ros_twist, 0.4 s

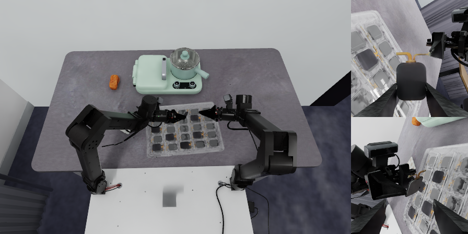R 286 -159 152, 24 93 -27, 35 -34 -87, 55. L 289 -67 116, 12 -94 -32, -45 -34 82, 34. Camera -145 -11 916, 48 -3 -88, -3 -100 2

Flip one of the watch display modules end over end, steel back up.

right_twist: {linear: {x: 0.008, y: 0.106, z: 0.020}, angular: {x: 0.42, y: 0.34, z: -0.25}}
right_gripper: {position: 0.056}
left_twist: {linear: {x: -0.002, y: 0.077, z: 0.047}, angular: {x: -0.42, y: 0.40, z: 0.41}}
left_gripper: {position: 0.028}
